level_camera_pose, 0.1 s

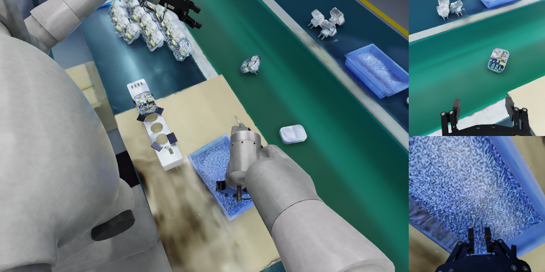R 75 659 167, -1 100 0, 100 1 -7, 16. L -25 508 721, 82 57 8, 8 3 -100, 71. Camera 701, 0 88 47, 100 0 0
R519665292499600500600501493016 L494627430582557508508503400071

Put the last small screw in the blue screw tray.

R519657292500600500600500493019
